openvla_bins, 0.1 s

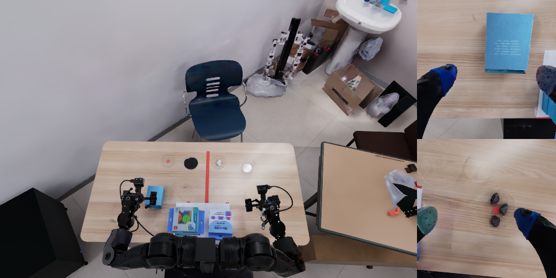R 253 309 1248, -6 1 100, 99 -12 6, 92. L -322 285 1230, 2 10 99, 100 4 -3, 92. Camera 1370, 0 -50 -86

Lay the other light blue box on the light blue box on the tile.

done
